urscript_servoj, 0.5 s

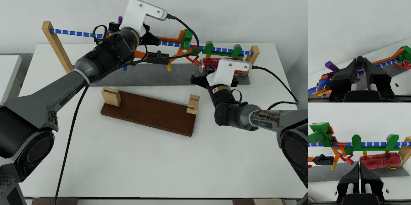R joints 22 109 -46 26 -40 -4, 464 -169 113, 94 8 -35, 1 -98 -18, 0. L joints -32 114 -96 44 22 -43, 531 46 226, 86 -18 -49, -29 -94 -16, 18. Camera -4 -7 705, 50 2 -87, 1 -100 -1
servoj([0.3871, 1.9017, -0.8066, 0.4553, -0.7016, -0.0639]) # right
rq_move(255) # right
servoj([-0.5623, 1.9907, -1.6689, 0.7659, 0.3882, -0.7580]) # left
rq_move(203) # left

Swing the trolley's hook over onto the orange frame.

servoj([-0.5660, 2.0025, -1.6767, 0.7602, 0.4041, -0.7562]) # left
rq_move(255) # left
